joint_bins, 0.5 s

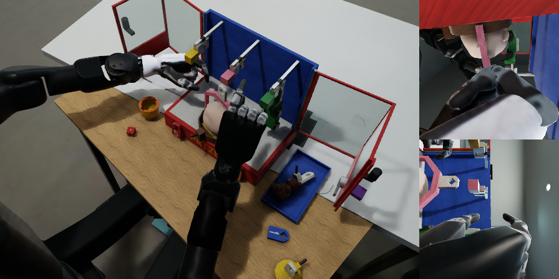R joints -34 -8 20 12 -68 5 -41, 544 -73 272, 83 56 2, -1 -1 100, 39, tips -22 102 165, -24 161 181, -27 98 112, -47 103 114, -63 103 107. L joints -54 33 -53 42 -43 -16 -12, 585 81 147, -18 -97 19, 98 -16 13, 24, tips 48 111 157, 49 159 162, 42 111 102, 62 113 95, 78 117 89. Camera 156 -340 821, 40 37 -84, 68 -74 0

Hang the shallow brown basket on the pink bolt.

128 128 128 128 128 128 128 138 128 128 128 128 128 128 128 128 128 128 128 128 128 128 128 129 126 128 115 132 138 139 108 128 128 128 128 128 128 128 128 128 128 128 128 128 128 128
